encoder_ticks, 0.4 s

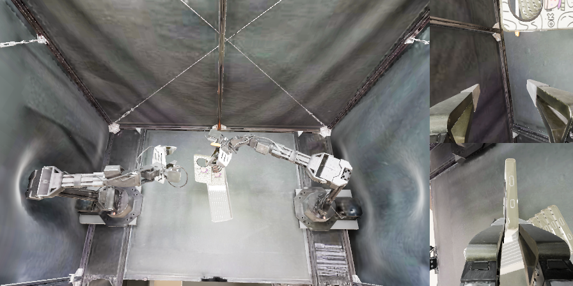R joints -29 11 2 43 49 -28, 152 40 225, -20 70 -69, 88 -19 -44, 10. L joints 6 -34 40 48 52 4, 156 190 280, 64 -48 -60, -65 7 -75, 61. Camera -228 10 1255, 42 1 -91, 2 -100 0
1715,2172,2065,2533,2610,1735,10,2116,1661,2509,2592,2642,2089,61

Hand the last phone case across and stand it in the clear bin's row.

1732,2068,2189,2545,2599,1563,0,2117,1666,2515,2587,2646,2089,62
